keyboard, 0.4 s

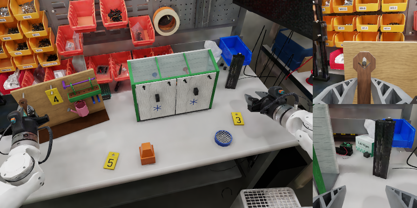R 363 622 618, -27 33 91, 96 0 28, 46. L -494 568 525, -40 8 91, 92 -1 40, 15. Camera 774, -3 73 69, 100 3 0

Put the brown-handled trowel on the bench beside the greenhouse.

R> x1 L> d3 r3 s7 x15
